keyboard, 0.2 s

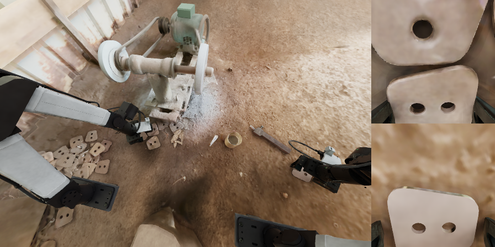R 472 585 6, 3 100 4, 77 0 -64, 89. L -315 590 204, -1 100 7, 36 7 -93, 69. Camera 601, -8 91 41, 100 9 0

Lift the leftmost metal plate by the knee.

R> r9 z9 L> d1 r9 x18
